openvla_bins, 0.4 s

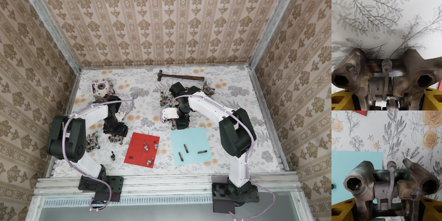R 63 54 964, -17 49 86, -17 -87 46, 53. L -252 123 1000, 2 55 83, 98 16 -14, 53. Camera 946, -3 -52 -85

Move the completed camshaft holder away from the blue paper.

87 122 134 126 101 76 33 128 130 129 126 128 128 35
